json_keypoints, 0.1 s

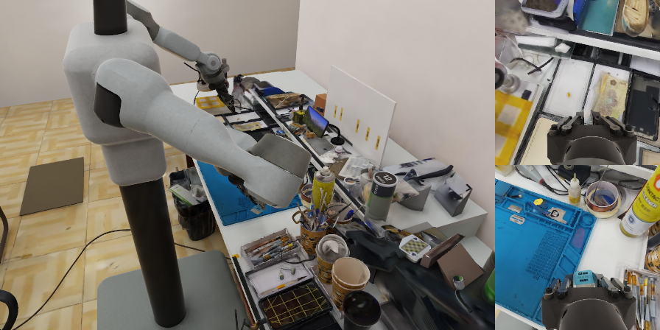R 344 -90 70, 37 14 -92, 40 -91 2, 37. L 459 579 81, 41 12 -91, 28 -96 0, 15. Camera 21 -927 852, 26 78 -57, 95 -32 -1
{"right": {"points": [299.6, -107.3, 180.3, 332.7, -63.9, 69.7, 355.9, -116.4, 70.9]}, "left": {"points": [409.8, 565.2, 189.7, 463.5, 562.4, 81.0, 453.6, 596.3, 81.0]}}

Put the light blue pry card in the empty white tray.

{"right": {"points": [276.8, -137.4, 179.6, 311.7, -99.4, 68.8, 330.1, -142.0, 69.7]}, "left": {"points": [409.7, 565.4, 189.7, 463.6, 562.1, 81.0, 453.4, 597.0, 81.0]}}
